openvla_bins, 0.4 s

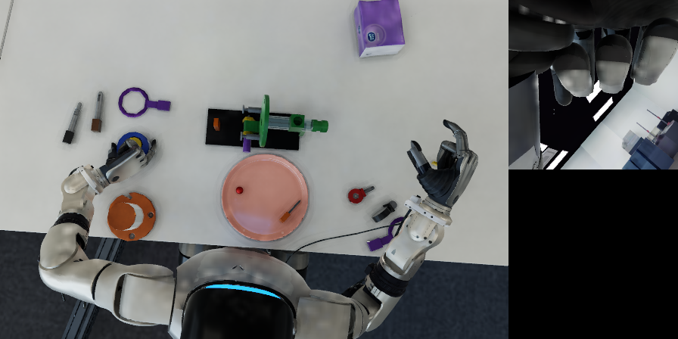R 288 -54 642, -45 -84 30, -70 54 46, 47, tips -16 -67 127, -16 -128 125, -1 -82 78, 13 -84 74, 29 -88 66. L -275 -63 894, -5 -62 78, 100 -8 0, 73, tips 12 44 135, 11 137 134, 20 80 83, 32 82 74, 44 86 63. Camera 899, 0 -12 -99

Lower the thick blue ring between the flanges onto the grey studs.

128 128 128 128 128 128 144 128 128 128 128 128 128 128 128 128 128 128 128 128 128 128 128 128 128 128 128 129 197 128 128 128 128 128 128 128 128 128 128 128 128 128 128 128
